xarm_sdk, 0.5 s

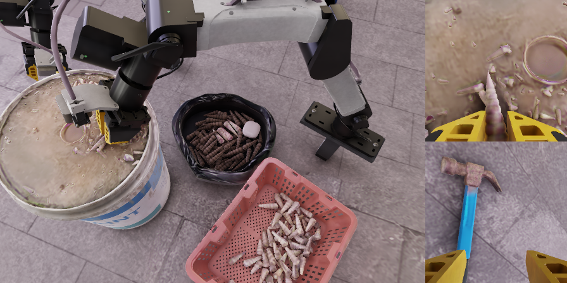R 357 -453 187, 50 9 -86, 80 -43 42, 47. L 422 -47 378, 58 -23 -78, -36 -93 0, 15. Camera 512 262 845, -36 -28 -89, -59 81 -1
right.set_servo_cartesian([356.5, -453.4, 187.0, 154.1, -17.0, 69.6])
right.set_gripper_position(428)
left.set_servo_cartesian([422.4, -46.6, 377.7, 180.0, -38.8, -21.3])
left.set_gripper_position(136)

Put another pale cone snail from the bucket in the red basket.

right.set_servo_cartesian([356.6, -453.3, 187.0, 154.1, -17.0, 69.5])
right.set_gripper_position(433)
left.set_servo_cartesian([423.2, -47.5, 377.8, 180.2, -39.1, -21.5])
left.set_gripper_position(78)
